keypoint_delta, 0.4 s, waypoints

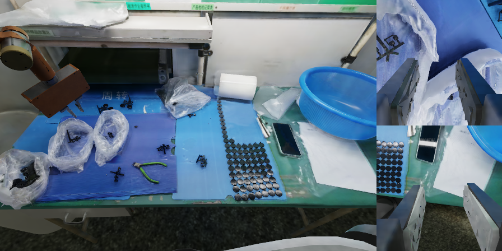R 464 149 338, -3 98 19, 98 -1 18, 23. L -390 451 467, -2 98 19, 57 -14 81, 22. Base. Head -10 48. Camera 582, 1 74 67, 100 -2 0

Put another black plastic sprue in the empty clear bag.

R500500500505500501496500499 L588502516535477538516484577 B500500500 E500500
